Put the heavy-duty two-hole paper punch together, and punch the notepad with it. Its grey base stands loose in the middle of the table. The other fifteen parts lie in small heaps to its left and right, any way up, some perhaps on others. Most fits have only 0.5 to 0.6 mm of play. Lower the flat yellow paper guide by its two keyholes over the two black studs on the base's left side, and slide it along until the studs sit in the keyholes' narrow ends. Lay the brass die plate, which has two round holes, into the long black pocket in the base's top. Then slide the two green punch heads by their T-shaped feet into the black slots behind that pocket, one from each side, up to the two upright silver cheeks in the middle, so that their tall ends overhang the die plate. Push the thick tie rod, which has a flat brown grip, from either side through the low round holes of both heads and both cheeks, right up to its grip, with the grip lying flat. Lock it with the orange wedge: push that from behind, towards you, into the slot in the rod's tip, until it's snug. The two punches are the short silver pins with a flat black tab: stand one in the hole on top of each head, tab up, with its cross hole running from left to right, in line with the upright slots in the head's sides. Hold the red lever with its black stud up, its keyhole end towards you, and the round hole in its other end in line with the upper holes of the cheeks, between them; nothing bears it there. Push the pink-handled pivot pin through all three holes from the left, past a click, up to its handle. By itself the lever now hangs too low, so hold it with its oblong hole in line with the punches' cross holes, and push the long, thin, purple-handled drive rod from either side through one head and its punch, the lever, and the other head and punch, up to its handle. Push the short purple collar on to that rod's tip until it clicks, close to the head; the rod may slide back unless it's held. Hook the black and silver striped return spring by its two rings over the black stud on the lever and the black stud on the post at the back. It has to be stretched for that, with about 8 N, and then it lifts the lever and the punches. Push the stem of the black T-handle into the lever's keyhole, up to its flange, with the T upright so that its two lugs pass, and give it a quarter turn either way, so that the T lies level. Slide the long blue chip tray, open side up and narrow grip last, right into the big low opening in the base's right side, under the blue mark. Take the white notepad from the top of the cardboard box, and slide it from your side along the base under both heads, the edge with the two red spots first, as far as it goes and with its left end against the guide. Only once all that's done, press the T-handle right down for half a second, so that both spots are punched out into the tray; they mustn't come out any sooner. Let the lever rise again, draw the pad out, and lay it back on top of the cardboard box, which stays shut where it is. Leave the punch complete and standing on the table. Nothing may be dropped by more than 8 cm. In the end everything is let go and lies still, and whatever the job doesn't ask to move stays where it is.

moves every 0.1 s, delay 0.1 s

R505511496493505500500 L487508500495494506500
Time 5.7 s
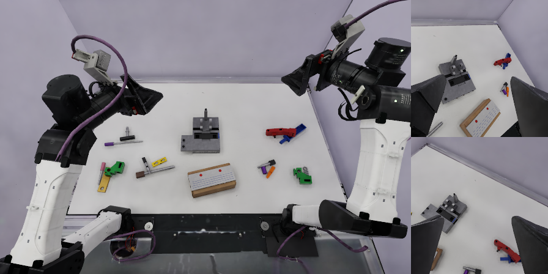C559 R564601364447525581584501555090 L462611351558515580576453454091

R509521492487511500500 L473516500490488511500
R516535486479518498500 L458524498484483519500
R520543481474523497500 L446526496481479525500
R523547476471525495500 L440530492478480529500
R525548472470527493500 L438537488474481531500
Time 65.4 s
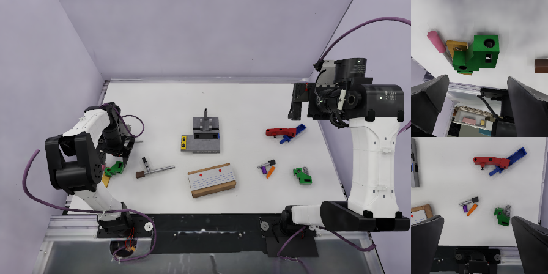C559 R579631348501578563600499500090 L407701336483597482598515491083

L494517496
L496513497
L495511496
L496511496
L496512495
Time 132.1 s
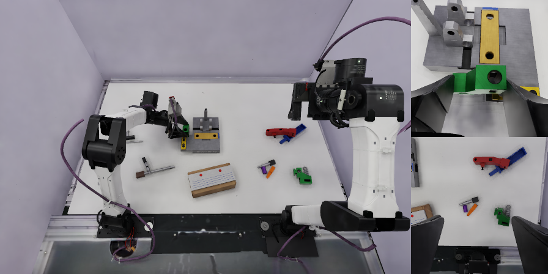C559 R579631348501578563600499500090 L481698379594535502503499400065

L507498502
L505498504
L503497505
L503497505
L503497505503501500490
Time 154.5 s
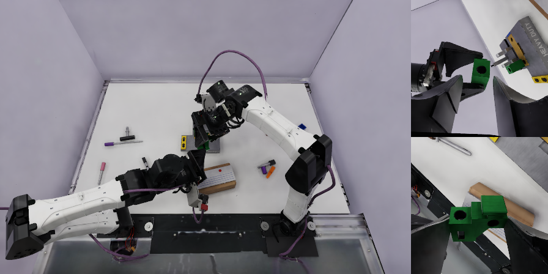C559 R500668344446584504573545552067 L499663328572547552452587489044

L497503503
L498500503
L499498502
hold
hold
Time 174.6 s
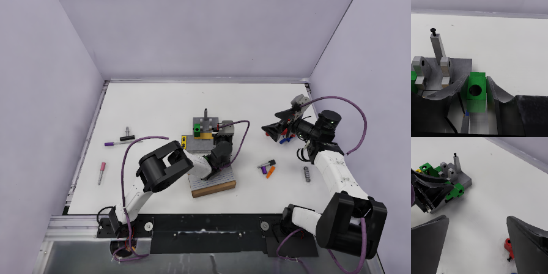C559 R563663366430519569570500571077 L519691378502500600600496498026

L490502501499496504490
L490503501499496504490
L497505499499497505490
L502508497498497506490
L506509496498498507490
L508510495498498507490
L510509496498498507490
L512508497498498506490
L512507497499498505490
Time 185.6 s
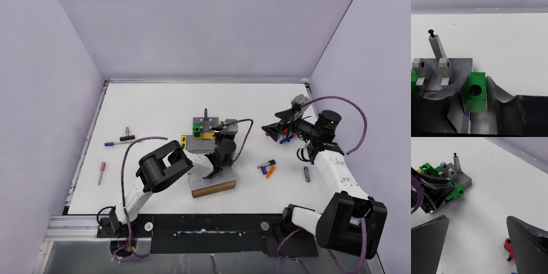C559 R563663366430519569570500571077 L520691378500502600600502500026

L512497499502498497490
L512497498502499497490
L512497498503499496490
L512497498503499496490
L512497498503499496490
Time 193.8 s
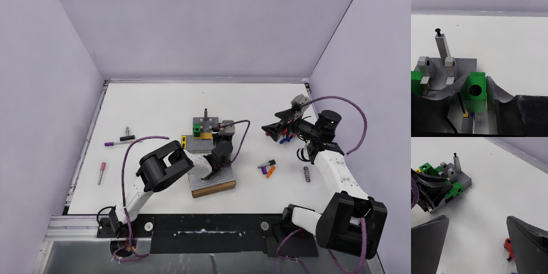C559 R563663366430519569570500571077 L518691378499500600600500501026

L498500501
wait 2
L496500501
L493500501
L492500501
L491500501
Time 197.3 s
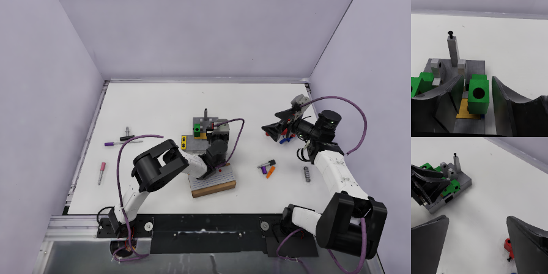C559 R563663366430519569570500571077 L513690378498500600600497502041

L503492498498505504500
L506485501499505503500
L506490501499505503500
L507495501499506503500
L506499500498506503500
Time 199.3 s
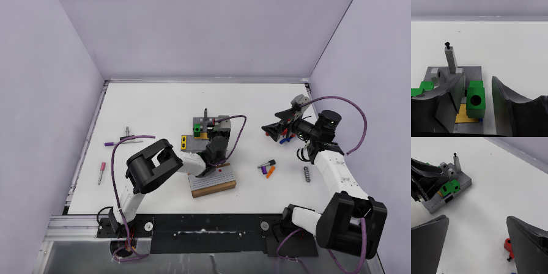C559 R563663366430519569570500571077 L515685378503501600600499497041

hold
hold
L500502500
R494500499500498500460 L485505499495509508500
R487500497500496500460 L470508498491518516500
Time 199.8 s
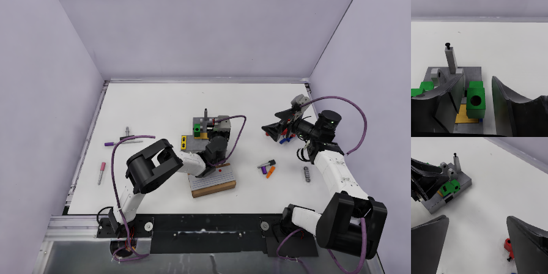C559 R563663366430519569570500571072 L514685378503501600600499497041

R478518504498488495460 L449499495488525519500
R470537511495481490461 L441480494488528516500
R461554518494473486465 L440475487487531511500
R456564519493468484482 L445477480486534508500
R451564515495465486500 L448486472485536506500
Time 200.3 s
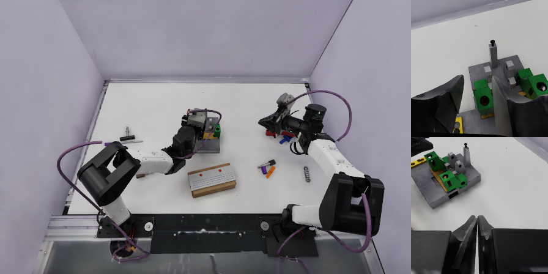C559 R554672371421528555557499582000 L488678378522513597596513476041

R450560511497463488500 L449495466484537504500
R451557509498463492500 L449500460485538500500
R451557506497463495500 L450500456487539497500
R455550505497468498500 L451492457492538494500
R459544505497473501500 L453484460497537492500
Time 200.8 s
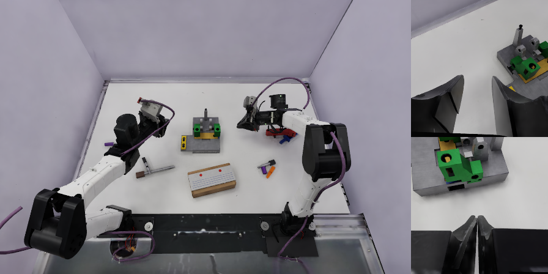C559 R536696381412543518519496598000 L457667372548520586586510450041

R463519502499481503500 L458487469498528492500
R466497503502486505500 L462490478499519492500
R475491497501493504500 L484490486500514494500
R482495494499497503500 L499493492499512496500
R490503491496499502500 L509495495498510497500
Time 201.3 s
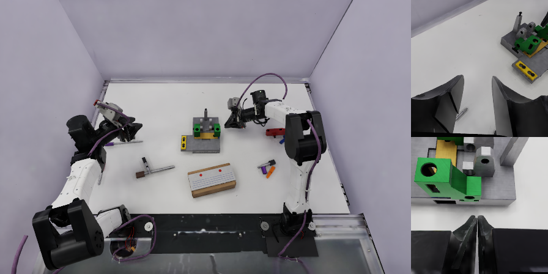C559 R524703386411545503500492600000 L436664365562516577578504437041

R495504491495499502500 L508496498498508498500
R497503491495499502500 L507497499498506498500
R497503491495499502500 L506498500498505498500
R497503491495499502500 L505498501498504498500
R497503491495499502500 L503499500
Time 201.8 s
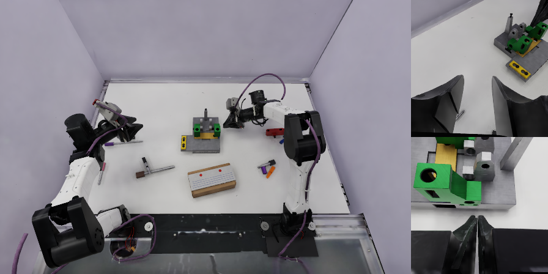C559 R523703386410544503500492600000 L437663364567515573573503432041

R497503491495499502500
R497502492496499502500
R497501493497499502500
R498501495
R499500498
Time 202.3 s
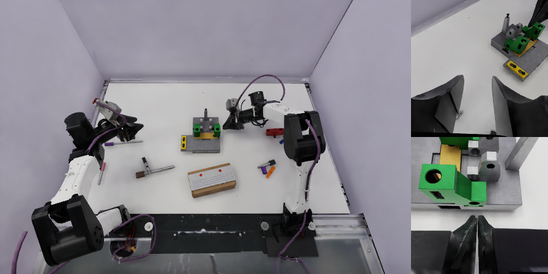C559 R523704384410543502500496600000 L438662364568515572572501431041

hold
hold
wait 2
R496500500
R492499498500499500500
R490499498
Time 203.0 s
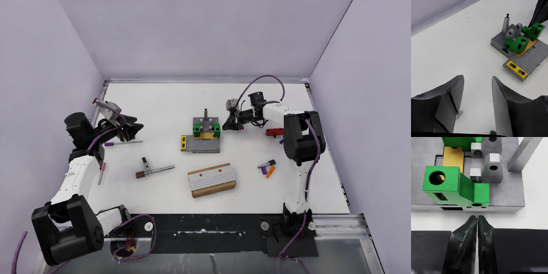C559 R522703383409542501499497600000 L438662364568515572572501431041

R490500499
R491500501
R492500502
R492500503
R492501503
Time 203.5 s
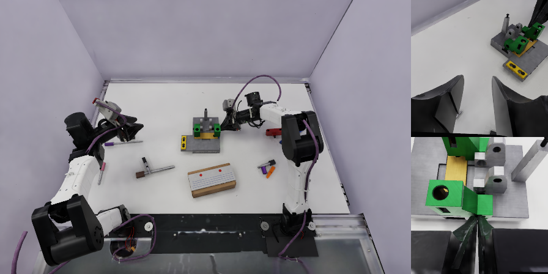C559 R518703382409542499498497600000 L438662364568515572572501431041

R491502502
R491502502
R493503502
R496503502
R497503502
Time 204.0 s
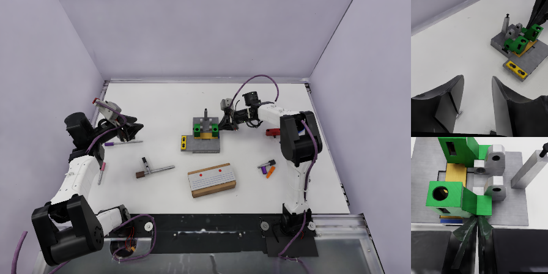C559 R516702382409541499498498600000 L438662364568515572572501431041

R497503502
R497503502
R497503502
R497503502
R497503502
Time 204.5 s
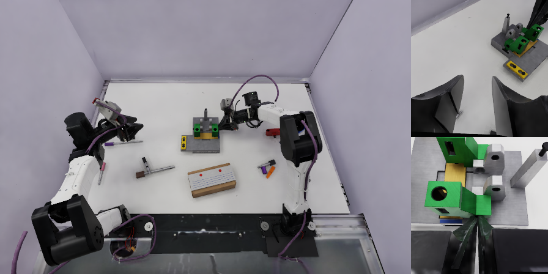C559 R516703383409542500499498600000 L438662364568515572572501431041

R498502501
hold
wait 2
R507495503501500501500
R514489506
R514486503
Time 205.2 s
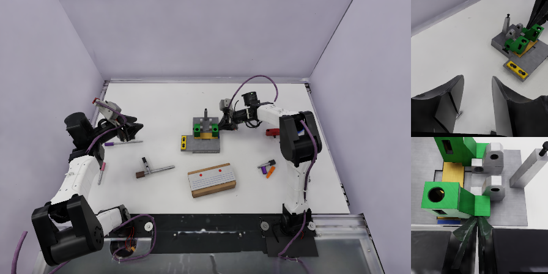C559 R516703383410543500499497600000 L438662364568515572573501431041

R514482500499500501500
R512480500
R511476501500501501500
R510476503
R510477503
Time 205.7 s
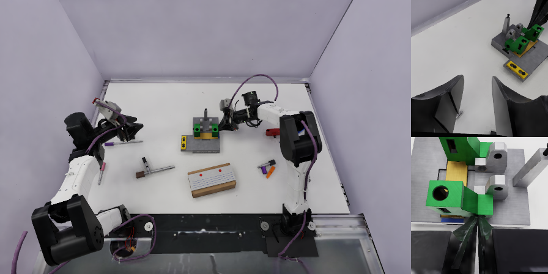C559 R516703382410544499498498600000 L438662364568515572573501431041

R510477503
R510477503
R510478503
R510477503
R509478503502501502500
R506481503503501502500
R502488502503500502500
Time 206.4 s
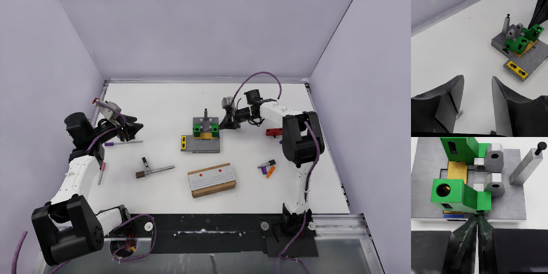C559 R518699382410543500499498600000 L438662364568515572573501431041

R499498500
R499505499
R499507500
R499507500
R499507500
R499507500
R499506500
R500506500
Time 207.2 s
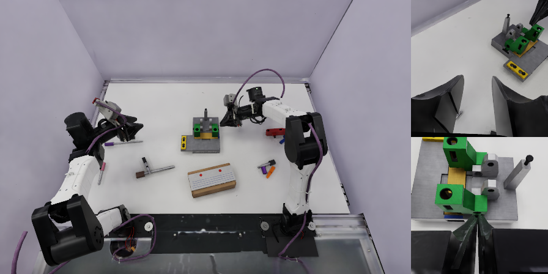C559 R519695383409542501499495600000 L438662364568515572573501431041

R500507499
R501507499
R500507498
R501507498
R501506498
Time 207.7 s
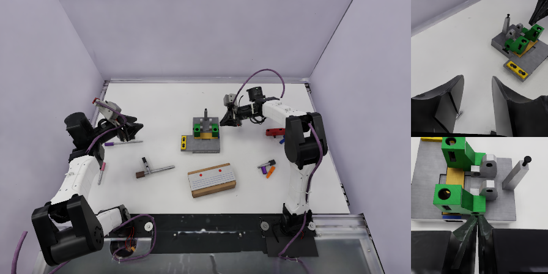C559 R519696383409542501499494600000 L438662364568515572573501431041

R501505499
R500503499
hold
hold
hold
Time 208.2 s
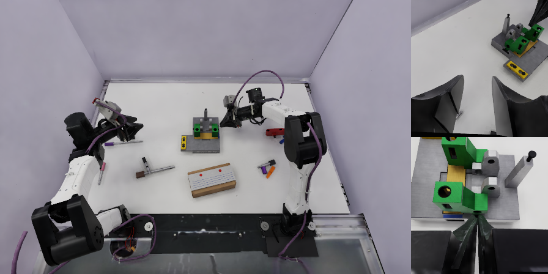C559 R519697383409542501499496600000 L438662364568515572573501431041

hold
R517488502500511501500 L499511499485494496489
R533477504500523501500 L498521498471488492489
R552457496501532504500 L496527495460483489491
R565428499507539507500 L493531493455480489500
R567411497512540510500 L491535490452479490500
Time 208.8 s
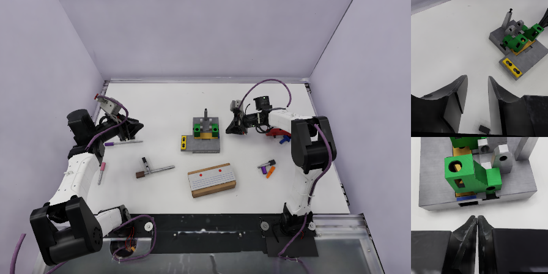C559 R528699377410543513517506598000 L438665364563525573577485438031

R566412491512538512500 L491540488450479491500
R562425485510535514500 L491541485449479493500
R561436480508533514500 L491539482450479495500
R554448482508528511500 L491537480451479498500
R547454485509524507500 L491534478451480500500
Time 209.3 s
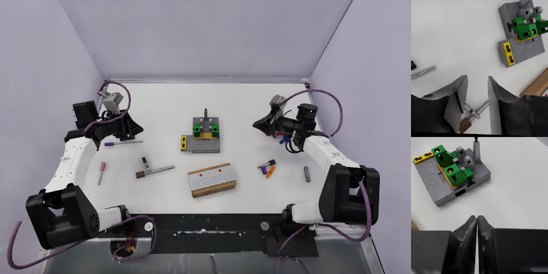C559 R553673368421527555557502582000 L435674362550557565585456473030

R529466494508515504500 L491533476451480503500
R515480499505509502500 L491532474451480505500
R505490503503504501500 L491530471452481508500
R503494503502503500500 L490528469452482510500
R502494503502503500500 L489525469453483512500
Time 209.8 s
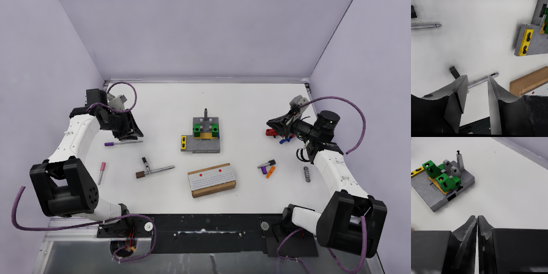C559 R562664365429520567569502573000 L433683359536586537589457514030

R503494503503503499500 L488523468453484515500
R503494503503503499500 L489521469455485517500
R503495503503502499500 L489519471457487518500
R502495502 L494518474464491513500
R501496501 L497518477470494509500
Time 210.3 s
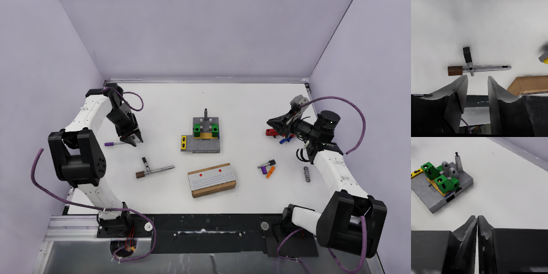C559 R563664366429519568570501572000 L431691356518598498590485542030

R501497500 L499522475479496505500
L499525474485498503500
L499518478490498502500
L498513481491499501500
L499506488494499501500
